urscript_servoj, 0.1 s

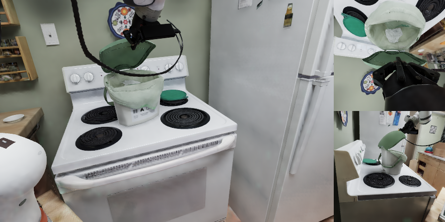R joints 23 -10 -21 -110 45 111 -90, 569 166 344, 17 72 -68, -97 22 -1, 0. Camera 7 -445 396, 71 57 -40, 61 -79 -6
servoj([0.4002, -0.1739, -0.3676, -1.9167, 0.7935, 1.9340, -1.5663])
rq_move(255)

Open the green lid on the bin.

servoj([0.4331, -0.0843, -0.2914, -1.6814, 0.6338, 1.8689, -1.3124])
